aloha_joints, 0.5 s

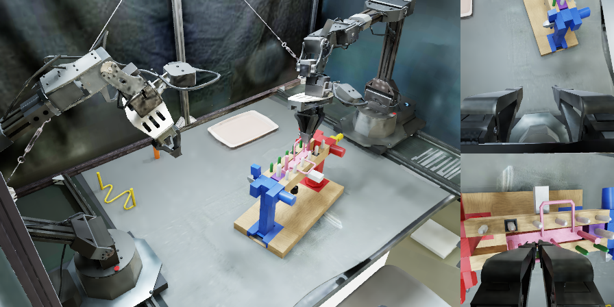R joints 4 5 -2 14 73 -98, -79 -33 218, -25 21 -95, -14 96 25, 0. L joints -6 -50 28 0 85 -1, -12 295 304, -4 -46 -89, -99 10 -1, 35. Camera -573 586 755, 63 -49 -60, -62 -79 0
[-0.100, -0.879, 0.485, 0.006, 1.484, -0.010, 0.57, 0.068, 0.085, -0.037, 0.237, 1.266, -1.703, 0.00]

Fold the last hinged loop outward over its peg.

[-0.100, -0.879, 0.485, 0.006, 1.484, -0.010, 0.57, -0.007, 0.102, -0.022, 0.254, 1.253, -1.776, 0.00]
